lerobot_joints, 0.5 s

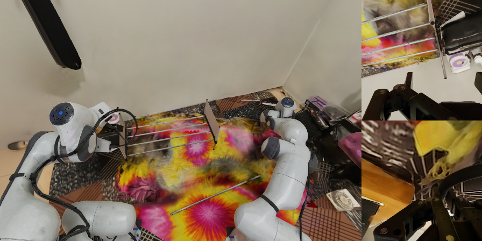R joints -25 71 4 -53 -17 157 21, 834 -663 37, 47 -29 -84, 54 84 2, 14. L joints 2 -62 8 -160 5 127 5, 353 364 391, 48 1 -88, 0 100 1, 88. Camera -117 6 1064, 63 4 -77, 7 -100 0
{"right_j1.pos": -25.3, "right_j2.pos": 70.8, "right_j3.pos": 4.0, "right_j4.pos": -53.3, "right_j5.pos": -17.5, "right_j6.pos": 156.7, "right_j7.pos": 20.7, "right_grip.pos": 16, "left_j1.pos": 2.4, "left_j2.pos": -62.3, "left_j3.pos": 8.0, "left_j4.pos": -160.0, "left_j5.pos": 5.1, "left_j6.pos": 127.0, "left_j7.pos": 4.6, "left_grip.pos": 99}

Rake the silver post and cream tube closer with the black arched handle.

{"right_j1.pos": -27.6, "right_j2.pos": 55.6, "right_j3.pos": 3.7, "right_j4.pos": -81.0, "right_j5.pos": -20.6, "right_j6.pos": 168.7, "right_j7.pos": 20.5, "right_grip.pos": 1, "left_j1.pos": 2.4, "left_j2.pos": -62.3, "left_j3.pos": 8.0, "left_j4.pos": -160.0, "left_j5.pos": 5.1, "left_j6.pos": 127.0, "left_j7.pos": 4.6, "left_grip.pos": 99}
